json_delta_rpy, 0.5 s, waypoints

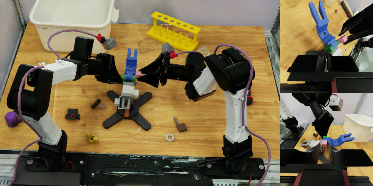R 292 18 166, 6 99 11, 100 -6 5, 29. L 296 101 134, 41 -76 -50, -62 -64 46, 0. Camera -668 0 1199, 64 2 -77, 3 -100 0

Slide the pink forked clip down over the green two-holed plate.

{"right": {"position": {"x": -1.8, "y": -15.4, "z": 3.1}, "rotation": {"roll": -0.2, "pitch": 0.4, "yaw": -0.4}}, "left": {"position": {"x": 6.4, "y": 22.5, "z": 4.8}, "rotation": {"roll": 0.3, "pitch": -0.7, "yaw": 0.7}, "grip": 0.45}}
